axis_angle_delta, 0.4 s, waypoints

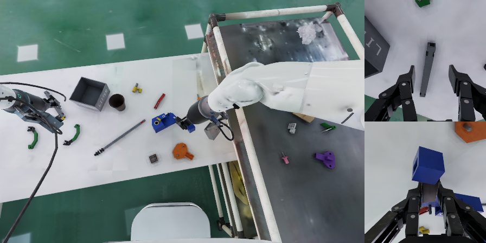R 378 -42 77, 10 29 -95, -75 65 12, 23. L 426 506 76, 24 18 -95, -73 68 -6, 50. Camera 138 0 809, 32 -6 -95, -2 -100 5

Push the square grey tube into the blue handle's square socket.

right position: 0.0 0.0 0.0; rotation: 0.74 -0.64 0.18 0.1; gripper: 0.0
left position: 0.7 0.4 -1.8; rotation: 0.44 0.13 -0.89 8.5; gripper: 5.0
